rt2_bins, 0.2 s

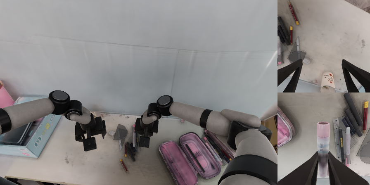R 425 -35 72, -1 1 -100, 14 99 1, 16. L 365 192 152, -6 -3 -100, -27 96 -2, 74. Camera -4 -13 792, 71 2 -70, 1 -100 -2

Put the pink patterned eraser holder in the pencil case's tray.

0 123 105 128 126 128 139 249 125 122 123 128 132 133 55
